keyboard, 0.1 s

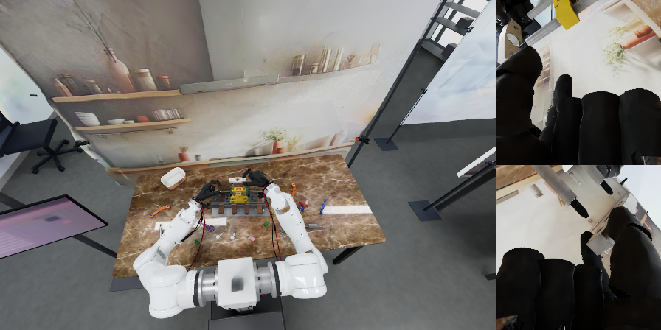R -46 937 633, -100 0 -3, 3 -4 -100, 21, tips 11 -125 206, 17 -157 189, -24 -127 100, -12 -128 91, 9 -120 81. L -185 1013 629, 97 -25 0, 0 1 100, 27, tips -24 125 203, -13 155 194, -28 125 101, -16 123 93, 2 118 87. Camera 1262, -2 79 62, 100 2 0

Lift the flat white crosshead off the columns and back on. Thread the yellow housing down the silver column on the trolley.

R> f3 x21 L> z2
